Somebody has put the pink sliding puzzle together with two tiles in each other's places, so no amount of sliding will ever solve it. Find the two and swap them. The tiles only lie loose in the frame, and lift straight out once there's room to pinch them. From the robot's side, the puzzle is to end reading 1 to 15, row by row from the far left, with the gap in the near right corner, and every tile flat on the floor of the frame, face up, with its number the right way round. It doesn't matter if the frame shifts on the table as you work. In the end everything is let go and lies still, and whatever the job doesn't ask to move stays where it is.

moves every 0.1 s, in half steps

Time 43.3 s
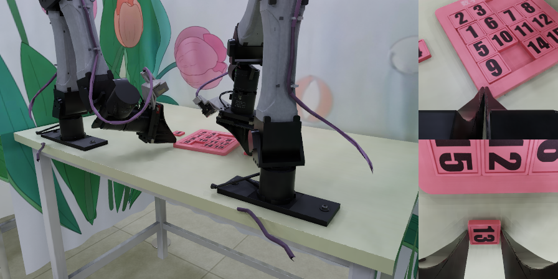C518 R528576456491599511549495587038 L474569468582521553553506415000

R499502489500500503511 L478576476489526537500
R498502486 L478576476489526537500
R499502484 L480576474489526537500
R499502484 L480576474489526537500
R500484490500500503500 L480576474489526537500
R501464496503500502500 L478576476489526537500
R501452498 L478576476489526537500
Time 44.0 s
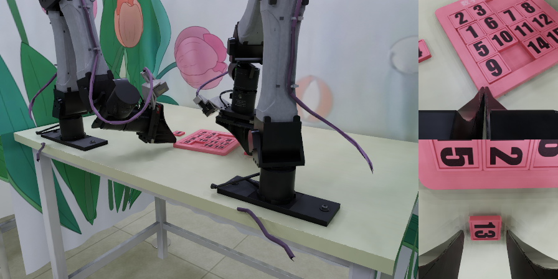C518 R529574455492599510549495587044 L474569468582521553553506415000

R498444506508500503500 L478576476489526537500
R478464518506514505507 L478576476489526537500
R458482528504530505507 L478576476489526537500
R446494534501542506500 L480576474489526537500
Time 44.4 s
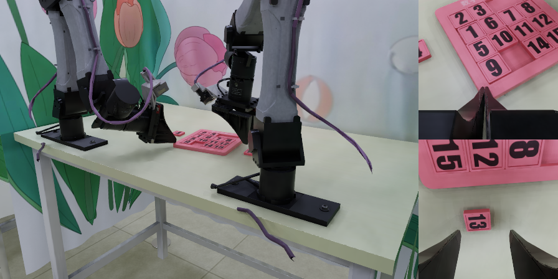C518 R526568459492599514555492583050 L474569468582521553553506415000

R443502534498550506500 L480576474489526537500
R446502534499554507500 L480576474489526537500
R447500535502556507500 L478576476489526537500
R447500535502556507500 L478576476489526537500
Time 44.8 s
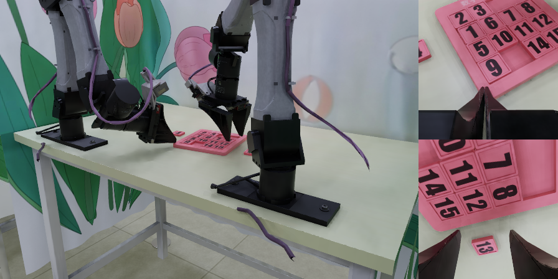C518 R517569466494598517574493567050 L474569468582521553553506415000

R447500535501556506500 L478576476489526537500
R449502534501556506500 L478576476489526537500
R450502532499556504500 L478576476489526537500
R450500532499556504500 L480576474489526537500
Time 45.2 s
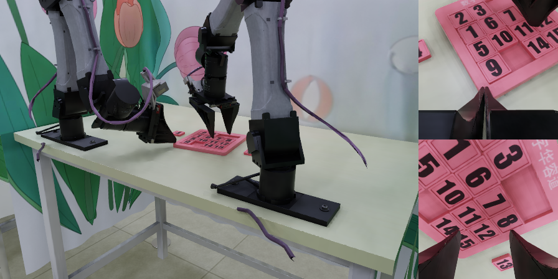C518 R509569473497598519589493546050 L474569468582521553553506415000

R450500535499556504500 L480576474489526537500
R450500532499554504500 L478576476489526537500
R451502530500554503500 L478576476489526537500
R451502530500554503500 L478576476489526537500
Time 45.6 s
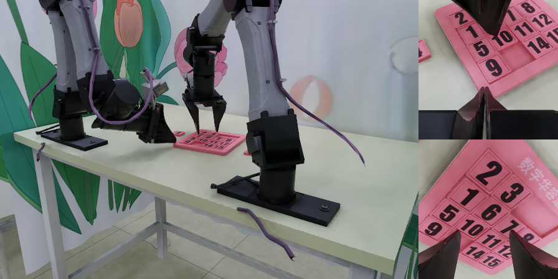C518 R501569480501598521597494522050 L474569468582521553553506415000

R453502532500556503500 L480576474489526537500
R454504533500556503500 L480576474489526537500
R454504533500556503500 L478576476489526537500
R451504533500556503500 L478576476489526537500
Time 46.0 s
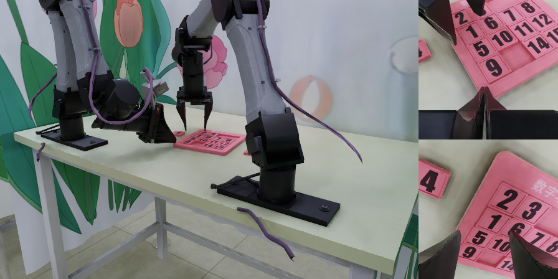C518 R492569486506598521600495495050 L474569468582521553553506415000

R451504533500554503500 L478576476489526537500
R453508534503554502500 L478576476489526537500
R453512534503554502500 L480576474489526537500
R453518534502556501500 L480576474489526537500
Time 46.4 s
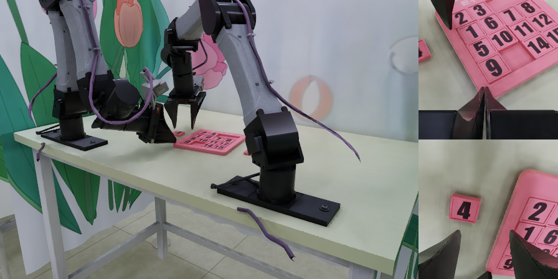C518 R484570492510597521595496470050 L474569468582521553553506415000

R452522536502554501500 L478576476489526537500
R468520525502540501500 L478576476489526537500
R488530506498524499500 L478576476489526537500
R505536491495514496500 L480576474489526537500
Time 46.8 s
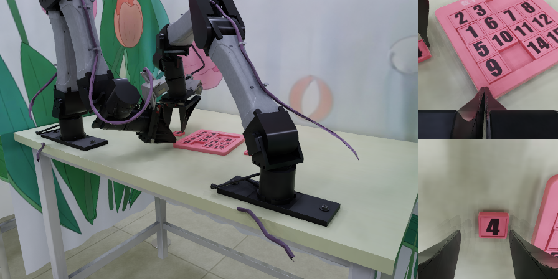C518 R478573497513597520588498453050 L474569468582521553553506415000

R509538485494506495500 L480576474489526537500
R512544479491504495500 L478576476489526537500
R515546474486502495500 L478576476489526537500
R516548472486500495500 L478576476489526537500
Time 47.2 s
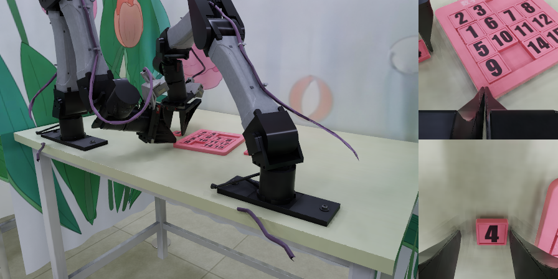C518 R479576497514597520587497451050 L474569468582521553553506415000

R515544474486500495500 L478576476489526537500
R516550472485500493500 L480576474489526537500
R519554469484500495500 L480576474489526537500
R522560469482500494500 L478576476489526537500
R520560468482500494500 L478576476489526537500
R520560468482500494500 L477576474489526537500
R519560466482500494500 L478576473489526537500
R519560466482500494500 L478576476489526537500
R519560466482500494500 L477576477489526537500
R520560468482500494500 L478576476489526537500
R520560468482500494500 L480576474489526537500
R520560468482500494500 L480576474489526537500
R520560468482500494500 L478576476489526537500
R519560466482500494470 L478576476489526537500
R519560466482500494470 L478576476489526537500
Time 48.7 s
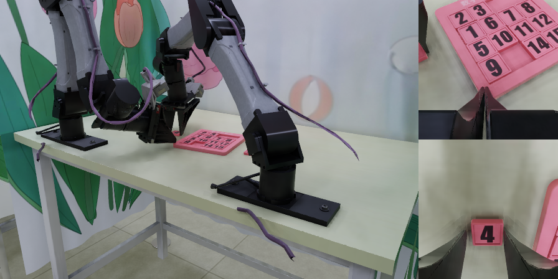C518 R479576497514597520587497451034 L474569468582521553553506415000

R517560468482500494483 L480576474489526537500
R519560466481500495491 L480576474489526537500
R519560466481500495491 L478576476489526537500
R517560465481500495491 L478576476489526537500
R509528479488500499490 L478576476489526537500
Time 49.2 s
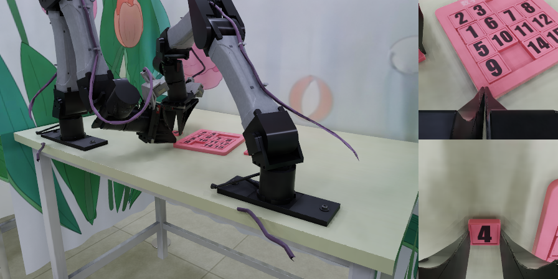C518 R479576497514597520587497451030 L474569468582521553553506415000

R502496491498500503490 L478576476489526537500
R501470496502500504490 L478576476489526537500
R500446500505500504490 L480576474489526537500
R502432501505502504490 L480574474489526537500
R499418504506502505490 L480576474489526537500
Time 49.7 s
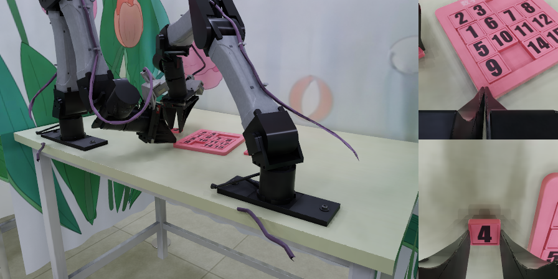C518 R479572496515597519587496451030 L474569468582521553553506415000

R528436496510500503490 L478576476489526537500
R558456484514500498490 L478576476489526537500
R576470470512498494490 L478576476489526537500
R595474465513498490490 L478576476489526537500
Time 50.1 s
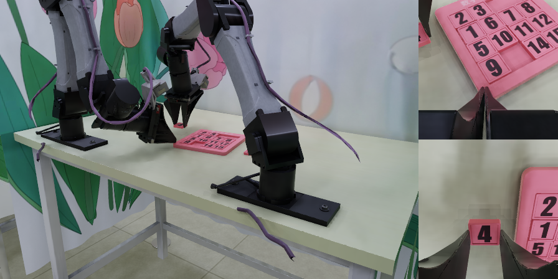C518 R484569494515596525587500450030 L474569468582521553553506415000

R603478466515498487490 L478576476489526537500
R582478470511498489490 L480576474489526537500
R582476470513496487490 L480576474489526537500
R586480468517496488490 L478576476489526537500
